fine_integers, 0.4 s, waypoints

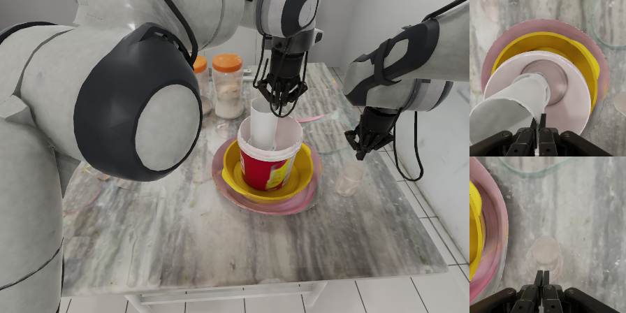R 548 -348 159, -1 0 -100, 0 -100 0, 4. L 609 -104 275, -1 3 -100, 0 -100 -3, 4. Camera -4 0 717, 70 2 -72, 2 -100 -1
54841,-34792,15854,31407,-22,-79,362,60919,-10379,27483,-31104,-40,113,398

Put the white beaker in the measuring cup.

54850,-34769,15863,31414,-31,-77,392,60856,-10561,26063,-31101,-50,113,0
